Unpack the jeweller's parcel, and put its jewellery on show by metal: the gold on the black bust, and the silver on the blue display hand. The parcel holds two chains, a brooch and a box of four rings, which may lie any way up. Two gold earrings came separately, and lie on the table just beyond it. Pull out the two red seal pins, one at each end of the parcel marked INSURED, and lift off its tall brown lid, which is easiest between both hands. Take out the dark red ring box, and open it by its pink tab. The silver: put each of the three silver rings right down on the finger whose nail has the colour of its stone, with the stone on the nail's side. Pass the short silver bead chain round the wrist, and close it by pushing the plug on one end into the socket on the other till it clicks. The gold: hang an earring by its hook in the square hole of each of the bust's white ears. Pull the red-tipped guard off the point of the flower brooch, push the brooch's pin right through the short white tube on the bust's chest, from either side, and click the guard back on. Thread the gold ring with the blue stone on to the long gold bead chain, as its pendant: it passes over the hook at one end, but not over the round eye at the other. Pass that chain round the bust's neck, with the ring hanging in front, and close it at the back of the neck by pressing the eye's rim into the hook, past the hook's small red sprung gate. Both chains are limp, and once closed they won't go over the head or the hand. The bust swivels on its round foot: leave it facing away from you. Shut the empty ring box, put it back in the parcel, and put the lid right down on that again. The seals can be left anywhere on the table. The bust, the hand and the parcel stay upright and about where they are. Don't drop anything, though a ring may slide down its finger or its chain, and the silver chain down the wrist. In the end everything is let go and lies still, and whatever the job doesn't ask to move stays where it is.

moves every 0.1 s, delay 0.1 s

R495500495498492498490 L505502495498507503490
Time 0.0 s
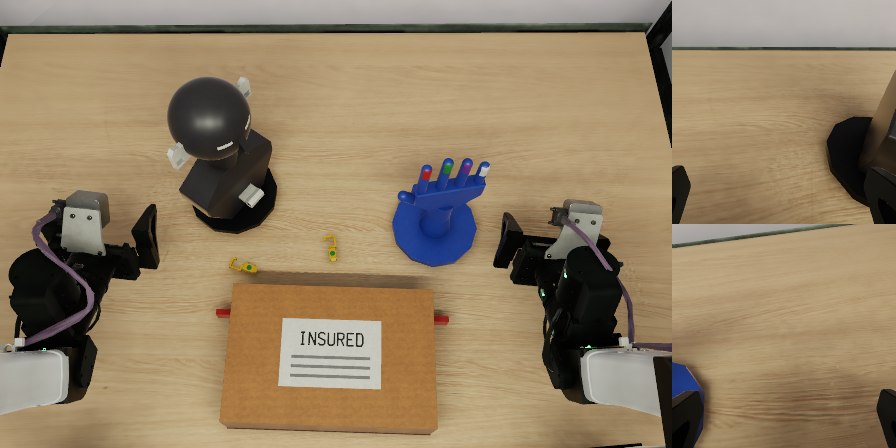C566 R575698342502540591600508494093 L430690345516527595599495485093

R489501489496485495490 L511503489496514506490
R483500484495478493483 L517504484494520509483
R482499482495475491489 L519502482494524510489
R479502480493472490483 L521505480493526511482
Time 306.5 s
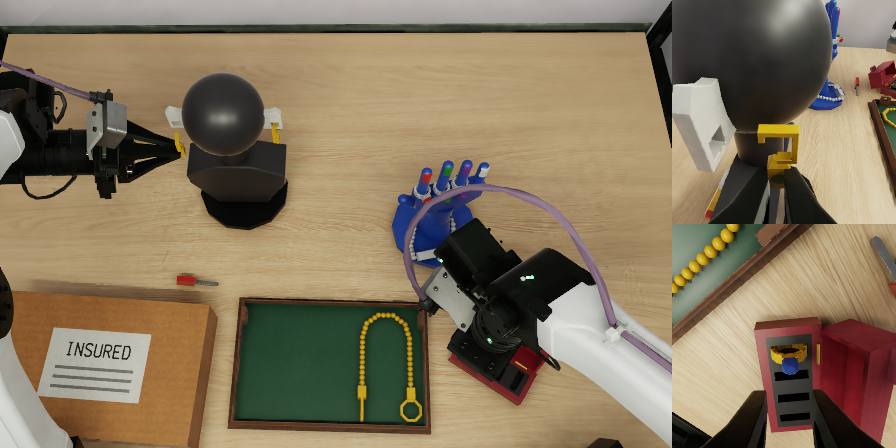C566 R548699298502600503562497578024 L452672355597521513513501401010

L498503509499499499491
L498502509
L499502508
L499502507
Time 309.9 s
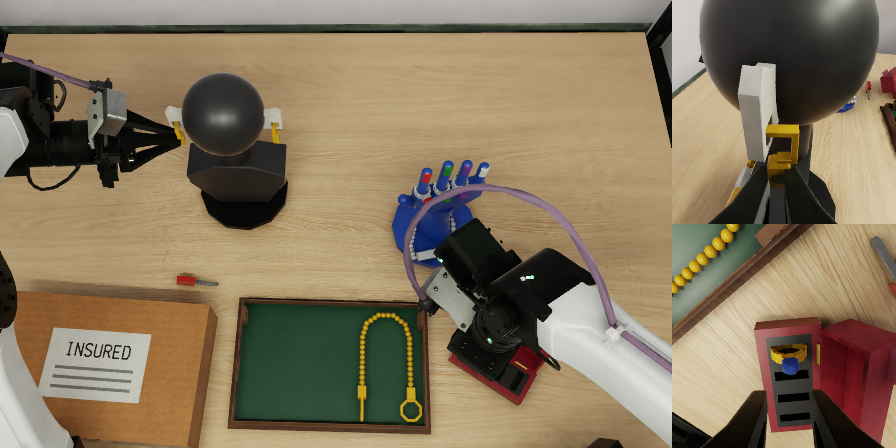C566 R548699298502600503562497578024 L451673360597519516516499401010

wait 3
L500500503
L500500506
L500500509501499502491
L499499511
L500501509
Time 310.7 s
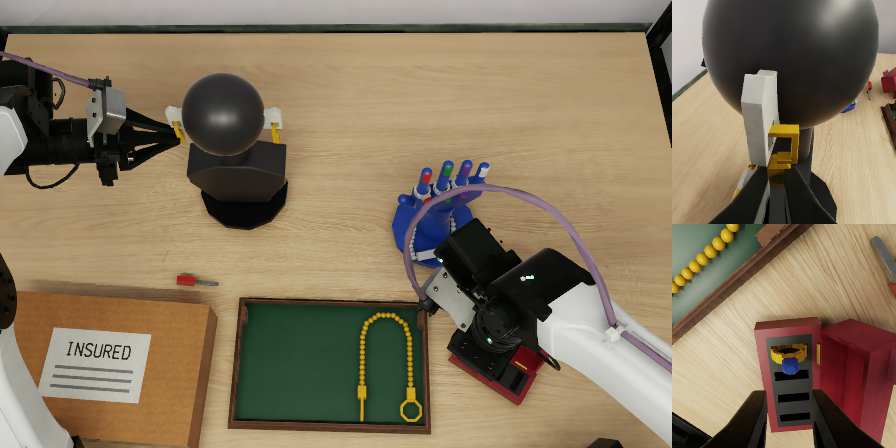C566 R548699298502600503562497578024 L451673360597519516517500401010

L500500508
L500504506
L500507506
L500508505
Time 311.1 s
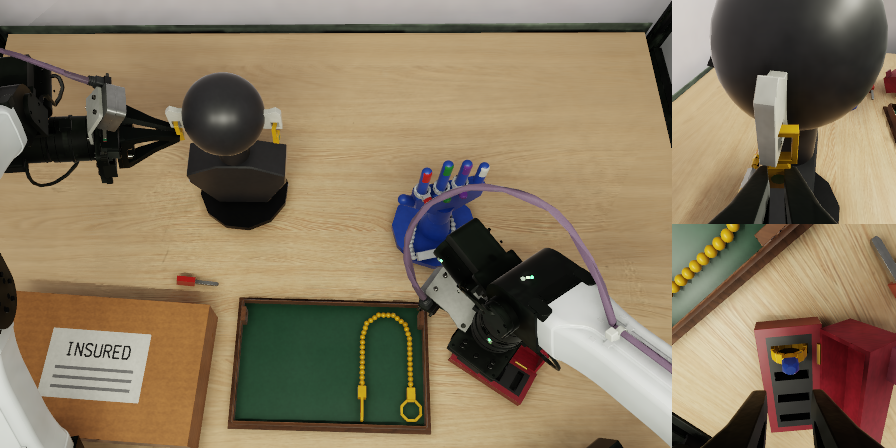C566 R548699298502600503562497578024 L451672361597520517517500401010

L500508505
L500508504
L501508504
L501508504
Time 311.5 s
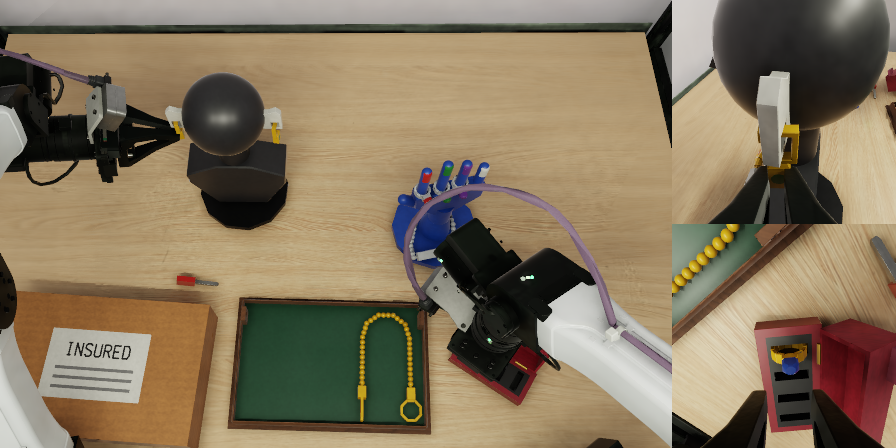C566 R548699298502600503562497578024 L451672361597520517517501401010

L501508504
L500507503
L500507502
L500506502
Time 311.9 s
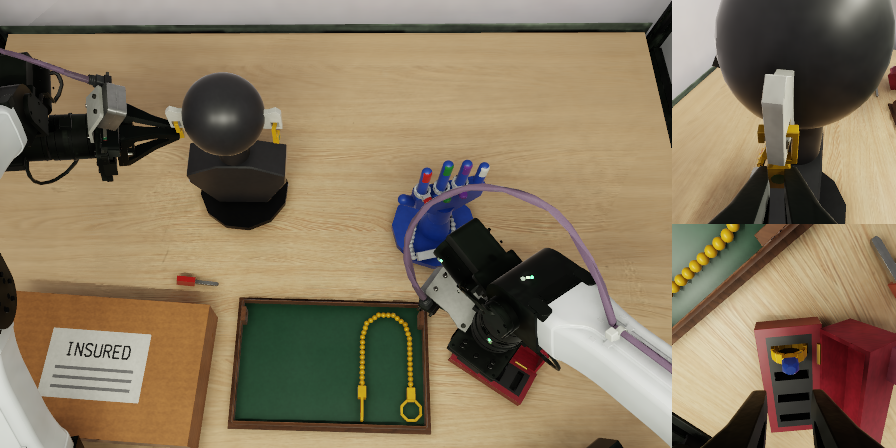C566 R548699298502600503562497578024 L451673362596520517517502402010

L500506502
L500505501
hold
hold
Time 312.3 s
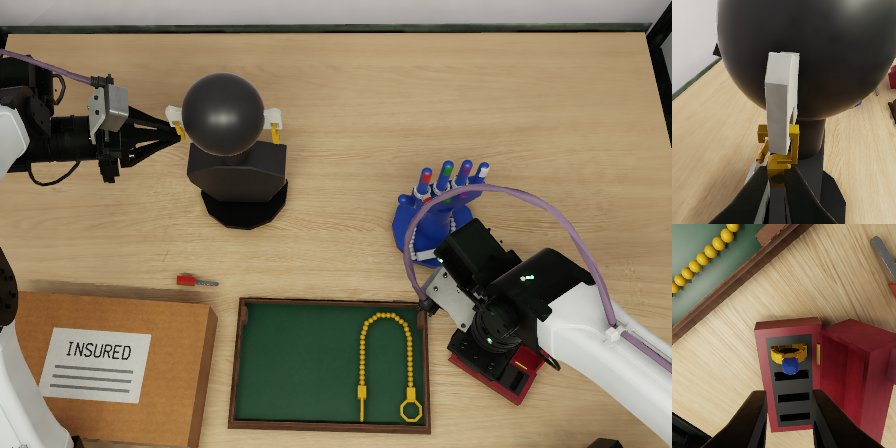C566 R548699298502600503562497578024 L451674362596520517518500402010

hold
L500499501500499500527
L500499501500499500527
L500500500500500500524
L500500497
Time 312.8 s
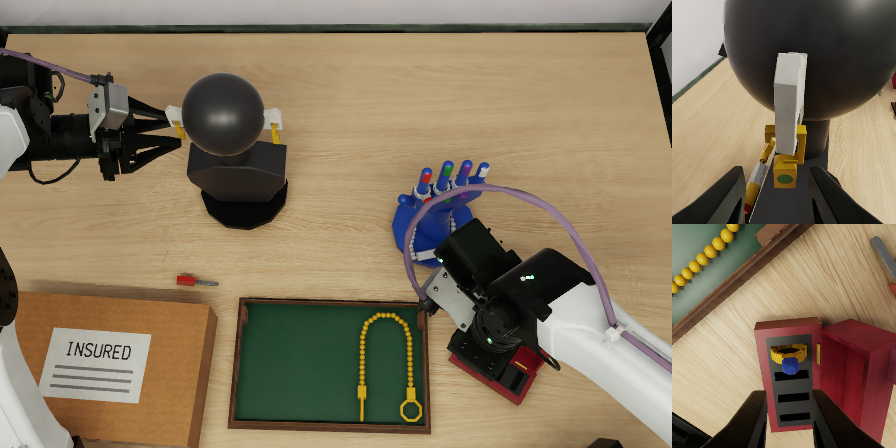C566 R548699298502600503562497578024 L451674363596520518518501402035

L500500496
L500500497
L501500498
L487496496501497499500
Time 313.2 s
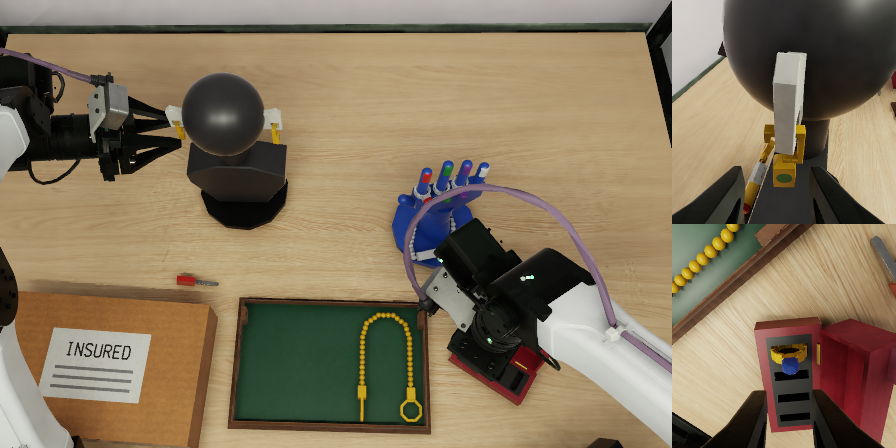C566 R548699298502600503562497578024 L451674363596520518518500402035

L472493495502495498500
L482496481505498502500
L493497469508502505500
L505497471508504505500
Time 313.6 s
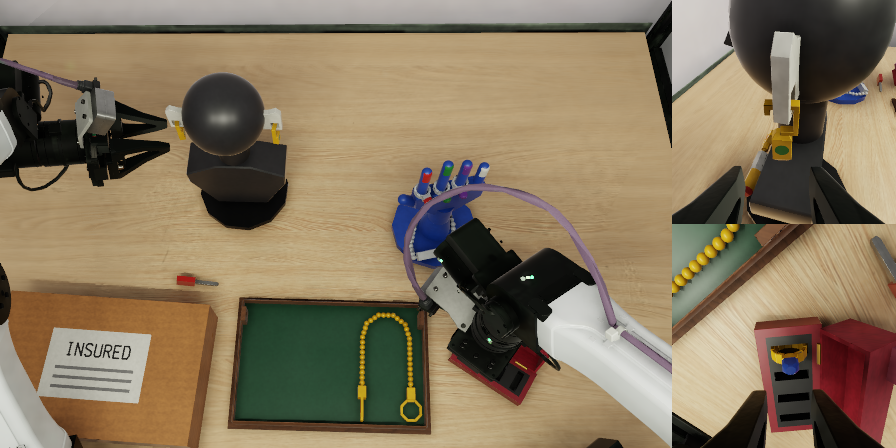C566 R548699298502600503562497578024 L445676360596521521521502402035

L519496469511508508500
L526496469513510510500
L529500467512511511500
L531502466513512512496
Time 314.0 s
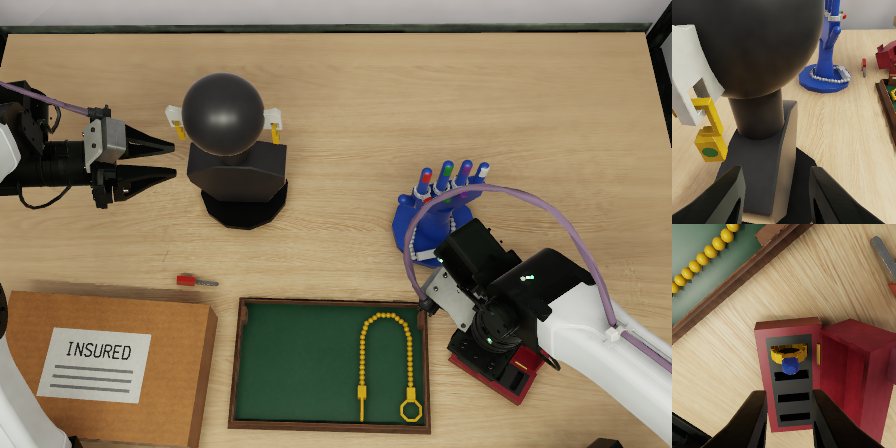C566 R548699298502600503562497578024 L451677352596526515513508401035

L530503468514512512500
L527505471514511512500
L527505471515511512500
L528506472516511513500
